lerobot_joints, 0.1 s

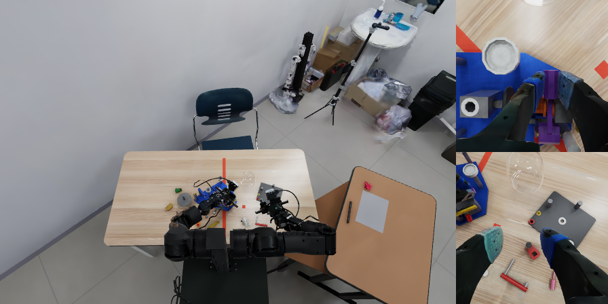R joints 8 94 -57 124 77 -19 6, 261 -214 209, 73 24 -64, 32 -95 1, 34. L joints -35 -9 65 65 -36 4 38, 339 -52 68, 43 -42 -80, -71 -71 -1, 13. Camera -172 -30 1359, 53 0 -85, -1 -100 -1
{"right_j1.pos": 7.9, "right_j2.pos": 94.1, "right_j3.pos": -56.6, "right_j4.pos": 123.7, "right_j5.pos": 76.8, "right_j6.pos": -18.9, "right_j7.pos": 5.5, "right_grip.pos": 36, "left_j1.pos": -35.4, "left_j2.pos": -9.3, "left_j3.pos": 65.1, "left_j4.pos": 65.1, "left_j5.pos": -35.8, "left_j6.pos": 4.5, "left_j7.pos": 38.3, "left_grip.pos": 14}

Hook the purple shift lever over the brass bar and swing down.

{"right_j1.pos": 7.9, "right_j2.pos": 94.1, "right_j3.pos": -56.6, "right_j4.pos": 123.7, "right_j5.pos": 76.8, "right_j6.pos": -18.9, "right_j7.pos": 5.5, "right_grip.pos": 37, "left_j1.pos": -35.8, "left_j2.pos": -8.5, "left_j3.pos": 65.3, "left_j4.pos": 63.8, "left_j5.pos": -35.9, "left_j6.pos": 4.3, "left_j7.pos": 38.8, "left_grip.pos": 10}
